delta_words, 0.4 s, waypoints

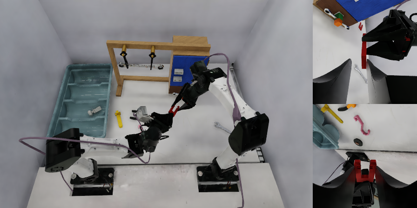R 105 722 439, -51 86 6, 74 47 -48, 34. L 66 725 390, 32 12 94, 51 -86 -6, 28. Camera 942, 1 85 53, 100 -1 0

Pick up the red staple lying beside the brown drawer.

R right 0 close 34 L right 5 up 8 away 6 tipright 1 close 1
